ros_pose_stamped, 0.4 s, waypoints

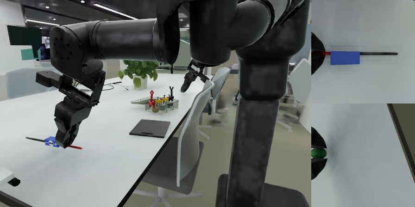R 397 -442 30, 45 -19 -87, 32 95 -3, 16. L 526 508 40, 43 5 -90, 9 -100 -1, 6. Camera 89 833 297, 38 -89 -28, -92 -39 -1
right_pose: {position: {x: 0.3973, y: -0.4417, z: 0.0302}, orientation: {x: 0.155, y: 0.955, z: -0.058, w: 0.245}}
right_gripper: {position: 0.0162}
left_pose: {position: {x: 0.5263, y: 0.5081, z: 0.0403}, orientation: {x: -0.974, y: -0.046, z: -0.220, w: 0.014}}
left_gripper: {position: 0.0057}

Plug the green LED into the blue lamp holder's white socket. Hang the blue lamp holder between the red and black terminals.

right_pose: {position: {x: 0.4073, y: -0.4207, z: 0.0461}, orientation: {x: 0.050, y: 0.965, z: -0.079, w: 0.245}}
right_gripper: {position: 0.0002}
left_pose: {position: {x: 0.5278, y: 0.4759, z: 0.0869}, orientation: {x: -0.964, y: 0.052, z: -0.260, w: 0.019}}
left_gripper: {position: 0.0000}
